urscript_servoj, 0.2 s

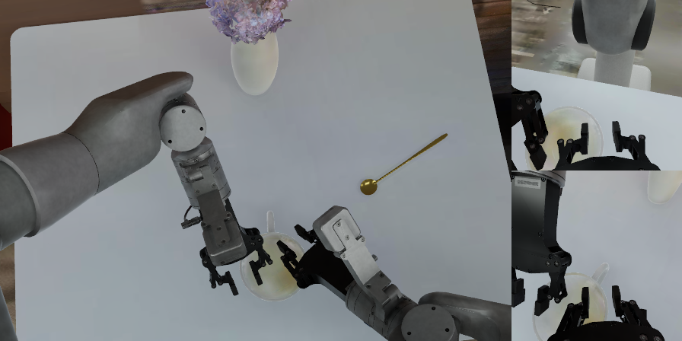R joints 5 62 -62 -136 55 17 -34, 284 -48 94, 61 52 -60, 59 -80 -10, 28. L joints -86 14 127 -70 -52 -42 -79, 241 31 91, -76 -24 -60, -28 96 -2, 30. Camera 165 22 1010, 24 -3 -97, -11 -99 0
servoj([0.0842, 1.0831, -1.0783, -2.3774, 0.9634, 0.3023, -0.5889]) # right
rq_move(153) # right
servoj([-1.4963, 0.2378, 2.2144, -1.2241, -0.9136, -0.7299, -1.3727]) # left
rq_move(148) # left

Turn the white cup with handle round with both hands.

servoj([0.0753, 1.0671, -1.0969, -2.3324, 0.9306, 0.2737, -0.5680]) # right
rq_move(148) # right
servoj([-1.4606, 0.2178, 2.2217, -1.1822, -0.8968, -0.7475, -1.3622]) # left
